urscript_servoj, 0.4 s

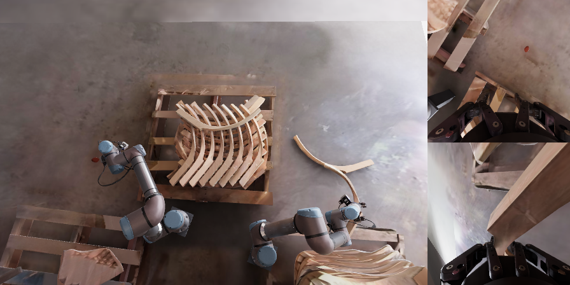R joints 33 -56 108 -174 -82 -84, 527 -797 261, 41 -36 -84, -39 76 -52, 40. L joints 139 -87 102 -105 -89 95, 228 771 441, -1 -1 -100, 71 70 -1, 65. Camera -1 -15 2353, 28 13 -95, 35 -94 -3
servoj([0.5822, -0.9854, 1.8936, -3.0329, -1.4305, -1.4619]) # right
rq_move(139) # right
servoj([2.4256, -1.5147, 1.7750, -1.8265, -1.5575, 1.6545]) # left
rq_move(66) # left

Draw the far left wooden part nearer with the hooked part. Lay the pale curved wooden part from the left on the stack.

servoj([0.6157, -1.0425, 1.7781, -2.8624, -1.4440, -1.4363]) # right
rq_move(255) # right
rq_move(67) # left
